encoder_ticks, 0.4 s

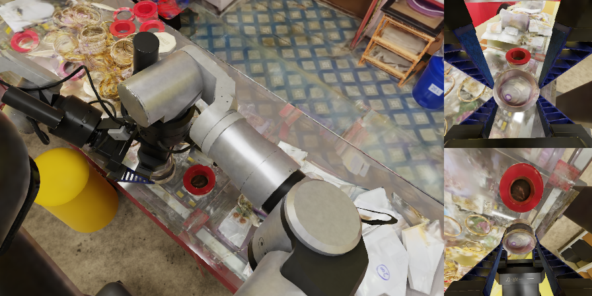R joints -83 -20 66 -88 -79 81 62, 293 110 58, -7 16 -98, -93 -37 1, 73. L joints -39 82 -79 -118 14 -8 55, 289 115 14, 31 -79 -54, -93 -37 0, 71. Camera 151 -191 697, 35 30 -89, 65 -76 0
1099,1825,2798,1050,1146,2972,2754,73,1606,2984,1148,701,2207,1961,2670,71

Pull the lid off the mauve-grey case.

1099,1769,2775,1038,1117,2987,2710,62,1625,2987,1163,697,2208,1967,2676,95
